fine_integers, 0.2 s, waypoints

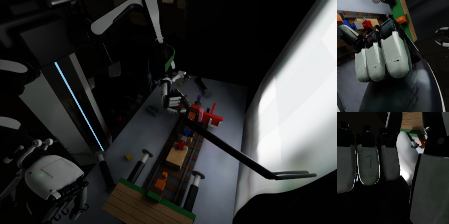R 357 -363 232, 20 0 -98, -97 -13 -20, 35, tips 39 98 68, 40 38 74, 23 74 8, 39 72 -5, 53 72 -17. L 447 178 158, 65 5 -76, 4 -100 -3, 17, tips 29 -95 72, 31 -50 72, 20 -74 9, 32 -73 -5, 47 -73 -20. Camera 619 -317 679, -32 60 -73, 88 47 0
35682,-36305,23208,-22533,19802,-2342,3455,3888,9822,6835,3992,3826,7370,2336,7370,824,3869,7181,-488,5281,7240,-1662,44713,17829,15805,-29116,-426,-10730,1750,2883,-9521,7150,3091,-5032,7223,1950,-7386,886,3204,-7288,-476,4737,-7266,-1985

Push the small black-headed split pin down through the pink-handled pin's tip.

35685,-36317,23217,-22538,19800,-2349,4058,3892,9751,6824,3992,3914,7346,2328,7369,815,3862,7180,-498,5276,7240,-1670,44691,17837,15646,-29158,-489,-10506,0,2875,-9530,7157,3091,-5024,7226,1951,-7387,888,3206,-7288,-474,4729,-7266,-1995
